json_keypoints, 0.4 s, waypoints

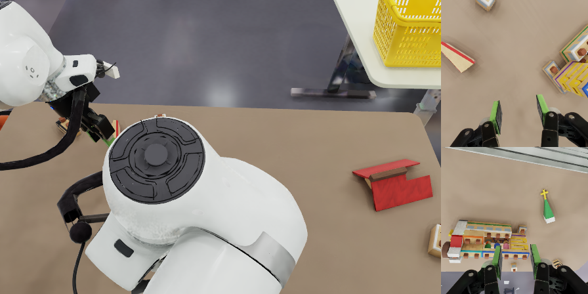R 258 67 245, 27 14 -95, -22 97 8, 43. L 542 265 125, 0 -30 -96, -52 -82 25, 53. Camera 12 -32 778, 62 3 -78, 4 -100 0
{"right": {"points": [225.2, 50.9, 359.1, 264.7, 36.5, 242.4, 250.5, 98.0, 247.1]}, "left": {"points": [542.0, 300.8, 239.8, 523.5, 235.6, 134.3, 560.9, 295.0, 116.0]}}

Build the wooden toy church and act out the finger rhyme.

{"right": {"points": [225.1, 51.0, 359.1, 264.8, 36.2, 242.3, 250.3, 98.4, 247.1]}, "left": {"points": [581.5, 337.8, 232.1, 577.4, 278.1, 122.0, 585.7, 347.9, 107.3]}}
